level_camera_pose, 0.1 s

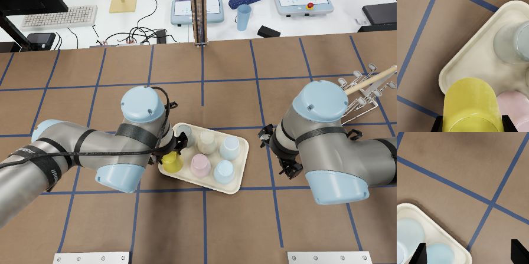R 187 625 192, 0 100 -1, 47 0 -88, 88. L -126 656 216, 0 100 0, 88 0 47, 61. Camera 795, -5 91 42, 100 5 0
R547656298500600499547500412088 L469664304500600500588500547061

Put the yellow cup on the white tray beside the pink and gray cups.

R548656298500600500547500412087 L469665307500600500588500547021
